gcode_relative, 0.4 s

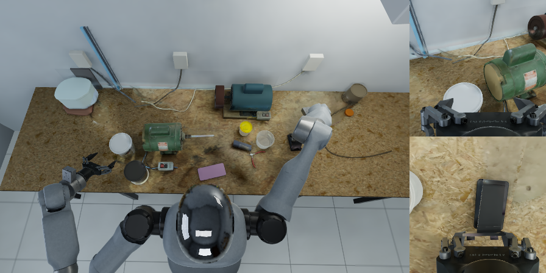R 460 -538 81, -15 -2 -99, 17 -98 -1, 62. L 298 476 287, 75 -28 -61, -35 -94 -1, 102. Camera -26 3 1336, 38 0 -92, 2 -100 0

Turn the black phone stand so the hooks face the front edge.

T1 G91 G1 X-0.1 Y-0.9 Z-7.2 A-0.1 B0.0 C0.0 S50.9
